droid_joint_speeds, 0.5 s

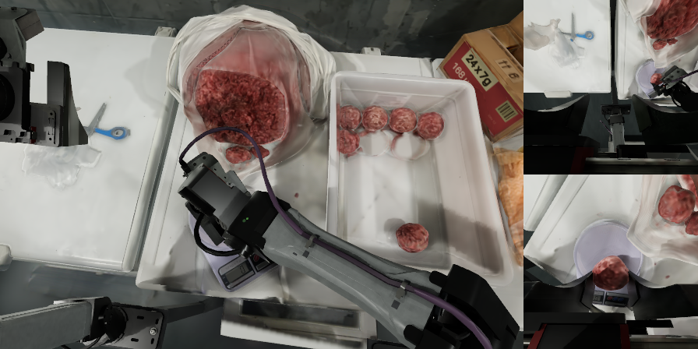R joints 62 118 90 -32 8 14, 238 110 68, 36 38 -85, 73 -69 0, 57. L joints 11 85 109 -87 6 9, 273 349 310, 47 -2 -88, -1 -100 2, 87. Camera 93 18 691, 37 5 -93, 13 -99 0

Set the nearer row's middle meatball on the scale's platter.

[0.00, -0.01, -0.01, 0.00, 0.01, -0.01, 0.40, 0.00, 0.00, 0.00, 0.00, 0.00, 0.00, 0.00]
